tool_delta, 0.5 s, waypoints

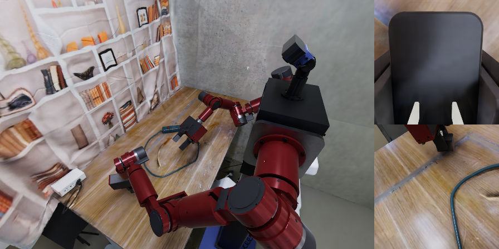R -41 612 626, -68 57 -46, -42 21 88, 78. L -282 790 488, -6 96 26, 97 0 23, 29. Camera 831, 0 62 79, 100 0 0

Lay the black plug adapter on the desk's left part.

L497500509500500500471
